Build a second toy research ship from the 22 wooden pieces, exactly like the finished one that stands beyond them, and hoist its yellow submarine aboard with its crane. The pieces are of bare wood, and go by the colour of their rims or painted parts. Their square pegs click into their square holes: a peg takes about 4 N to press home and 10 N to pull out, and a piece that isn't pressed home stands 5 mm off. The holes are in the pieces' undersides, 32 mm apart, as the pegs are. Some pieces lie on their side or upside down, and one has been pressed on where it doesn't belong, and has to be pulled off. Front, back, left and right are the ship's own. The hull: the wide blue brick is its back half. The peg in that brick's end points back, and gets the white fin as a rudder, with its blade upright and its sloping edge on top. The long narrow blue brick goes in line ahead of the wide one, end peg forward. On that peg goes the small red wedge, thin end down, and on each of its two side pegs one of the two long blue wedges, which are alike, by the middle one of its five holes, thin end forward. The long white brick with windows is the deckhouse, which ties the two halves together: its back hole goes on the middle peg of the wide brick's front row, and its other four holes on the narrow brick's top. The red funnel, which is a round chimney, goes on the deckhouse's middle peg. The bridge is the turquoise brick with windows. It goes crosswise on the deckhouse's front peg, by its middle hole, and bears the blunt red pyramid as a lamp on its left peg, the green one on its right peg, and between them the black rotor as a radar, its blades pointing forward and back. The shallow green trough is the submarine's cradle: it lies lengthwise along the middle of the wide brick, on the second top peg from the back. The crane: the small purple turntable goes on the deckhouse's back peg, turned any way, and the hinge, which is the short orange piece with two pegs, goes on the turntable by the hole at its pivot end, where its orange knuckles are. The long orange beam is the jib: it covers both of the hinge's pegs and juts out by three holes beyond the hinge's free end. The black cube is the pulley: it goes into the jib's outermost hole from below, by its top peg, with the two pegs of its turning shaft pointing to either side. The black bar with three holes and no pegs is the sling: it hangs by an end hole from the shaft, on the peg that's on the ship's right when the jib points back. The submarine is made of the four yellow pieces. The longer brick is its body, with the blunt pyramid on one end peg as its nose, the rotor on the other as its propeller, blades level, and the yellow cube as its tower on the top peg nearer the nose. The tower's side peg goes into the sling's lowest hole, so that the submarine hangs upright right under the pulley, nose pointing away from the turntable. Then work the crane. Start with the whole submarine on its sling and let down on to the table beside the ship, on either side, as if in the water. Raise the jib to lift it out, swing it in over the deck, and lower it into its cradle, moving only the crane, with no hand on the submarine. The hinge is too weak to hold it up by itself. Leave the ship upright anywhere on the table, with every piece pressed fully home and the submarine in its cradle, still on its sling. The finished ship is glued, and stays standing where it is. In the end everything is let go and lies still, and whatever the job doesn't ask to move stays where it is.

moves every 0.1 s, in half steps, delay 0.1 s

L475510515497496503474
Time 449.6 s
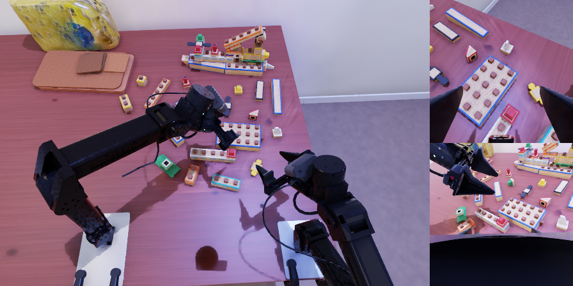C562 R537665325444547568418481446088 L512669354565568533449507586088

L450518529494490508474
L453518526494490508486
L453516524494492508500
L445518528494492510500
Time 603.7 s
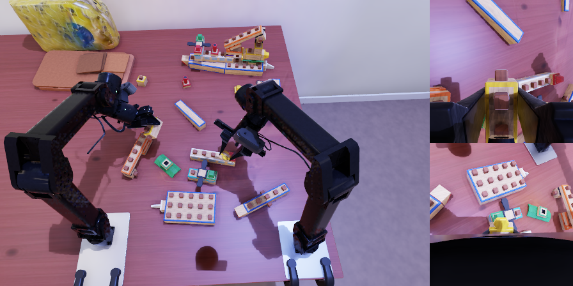C562 R505678332447576463581534453031 L454683362566574510426563523031

R467476484479496522490 L551484450509524477490
R469480483480498519490 L548484455509522477490
R472492480487498514490 L548484455509522477490
R473504476491500506490 L550486452508522475490
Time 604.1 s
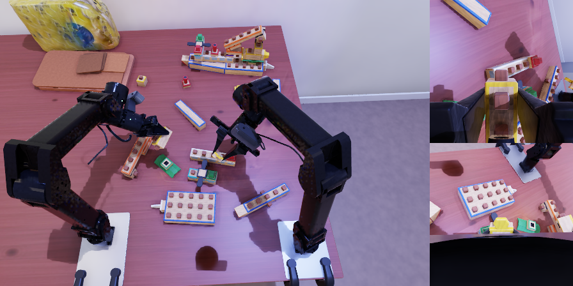C562 R500675330439565454578538451031 L463683352576564502439572534031

R476510477495500503490 L546486455509522477490
R486502487 L546486455511522477490
R492498494 L549486450510522475490
R497498497 L548486453508522475490
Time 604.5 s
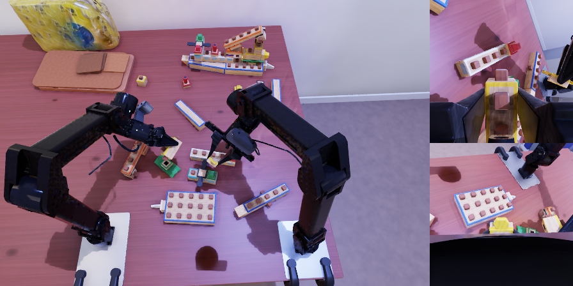C562 R497676327439564453578539451031 L472682342584554492454578543031

R497498497 L548484455508520475490
R499498496 L549486450508522475490
R499498496 L546484455506520476490
R499498496 L543484458507518478490
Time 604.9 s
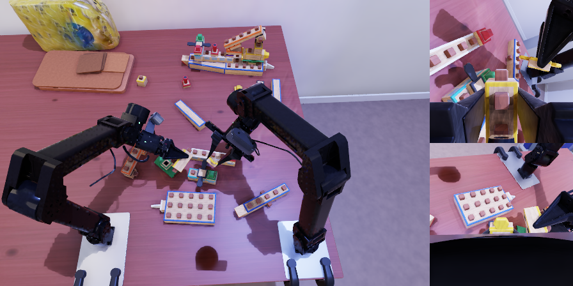C562 R497676327438563453578538450031 L481682332589542482471582550031

L540484461507518478490
L537484466505516480490
L529486474506512482490
L519488485505508486490
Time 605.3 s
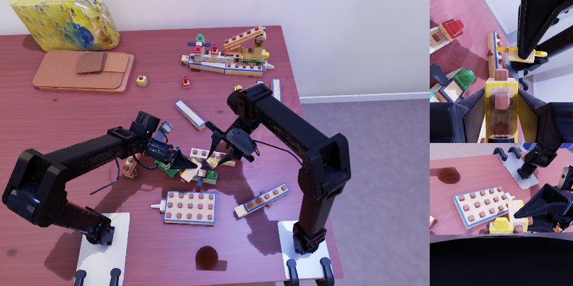C562 R497676327438563453577538450031 L488681325590533473485583553031

L516488490505506488490
L515488488504506491490
L514490488504506491490
L512490491504506491490
